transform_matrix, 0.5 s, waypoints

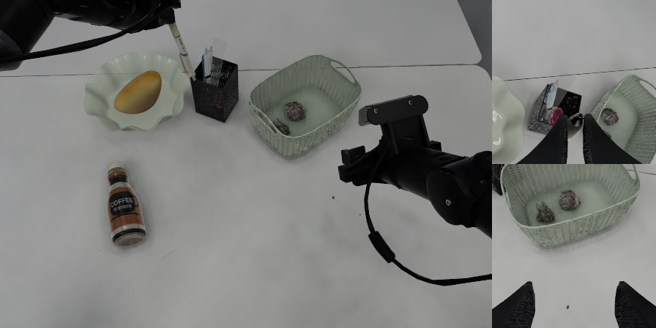R 352 -194 178, 66 20 -73, 30 -96 0, 54. L 526 116 287, 61 -42 -67, -20 -90 38, 8. Camera 22 -14 695, 51 0 -86, 1 -100 0
right matrix: 0.693 0.295 0.658 0.352 0.215 -0.955 0.202 -0.194 0.688 0.001 -0.725 0.178; gripper: 0.054
left matrix: 0.767 -0.202 0.609 0.526 0.098 -0.901 -0.422 0.116 0.634 0.384 -0.671 0.287; gripper: 0.008

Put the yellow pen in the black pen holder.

left matrix: 0.683 -0.347 0.642 0.547 -0.080 -0.910 -0.407 0.090 0.726 0.226 -0.649 0.277; gripper: 0.000
